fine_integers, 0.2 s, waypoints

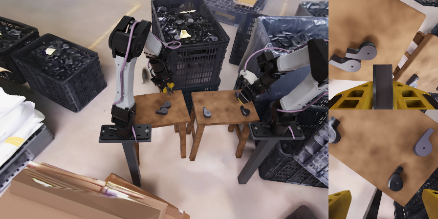R 205 -246 531, 22 26 -94, 64 -77 -6, 84. L 273 131 518, -1 -29 -96, 52 -82 24, 19. Camera -521 161 1332, 63 -1 -78, -2 -100 0
20523,-24581,53079,-27622,-9781,-4492,8363,27271,13068,51786,27539,7730,-1219,1939

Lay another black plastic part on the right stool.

22281,-20872,54699,-25025,-11912,-5650,8444,28291,7708,52587,25681,5380,-543,736
